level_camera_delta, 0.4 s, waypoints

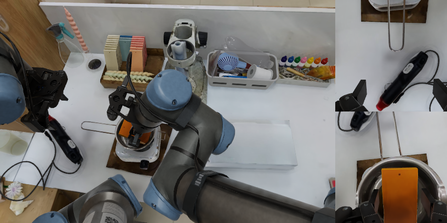R -158 613 252, -44 89 12, 26 1 96, 59. L -358 538 278, 1 100 0, -14 0 -99, 87. Camera 750, -8 89 45, 100 9 0

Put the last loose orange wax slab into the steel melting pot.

R511462498500500499528 L500500500500500500501
